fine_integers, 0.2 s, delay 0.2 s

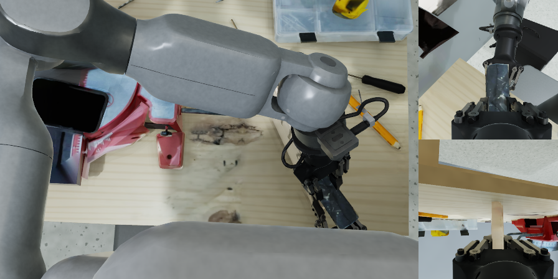R 208 -209 57, 87 43 -23, -44 90 1, 19. L 195 -216 125, -41 -30 -86, -58 81 -1, 31. Camera 112 -9 1029, 19 1 -98, 4 -100 0
20826,-20922,5688,-4027,17728,3255,1901,19484,-21582,12460,7997,-25013,2272,3077

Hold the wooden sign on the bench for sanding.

20826,-20917,5695,-4011,17733,3252,0,22297,-20145,12148,8104,-25092,2208,2046
